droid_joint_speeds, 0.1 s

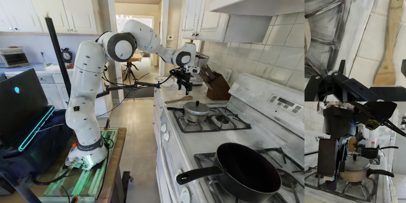R joints 22 21 10 -92 -2 116 11, 579 353 106, 2 6 -100, -40 92 5, 83. Camera 322 -503 496, 2 88 -48, 100 -2 1

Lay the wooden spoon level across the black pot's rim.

[0.03, 0.08, 0.01, 0.10, -0.01, -0.08, 0.02, 0.00]
